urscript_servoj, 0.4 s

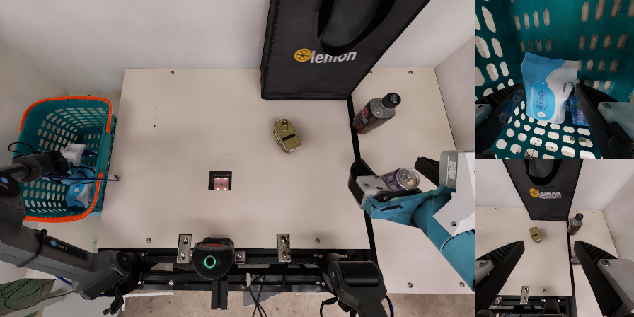R joints -1 41 -66 0 71 -1, 204 -280 461, 75 1 -66, 3 -100 2, 92. L joints 35 120 -56 23 25 18, 259 521 41, -1 21 -98, -5 -98 -21, 92. Camera 111 -25 834, 28 1 -96, 0 -100 -1
servoj([-0.0136, 0.7179, -1.1558, 0.0081, 1.2393, -0.0190]) # right
rq_move(0) # right
servoj([0.6067, 2.0993, -0.9794, 0.3960, 0.4430, 0.3128]) # left
rq_move(0) # left

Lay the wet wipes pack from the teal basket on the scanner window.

servoj([0.6422, 2.1151, -0.9805, 0.3126, 0.4275, 0.4560]) # left
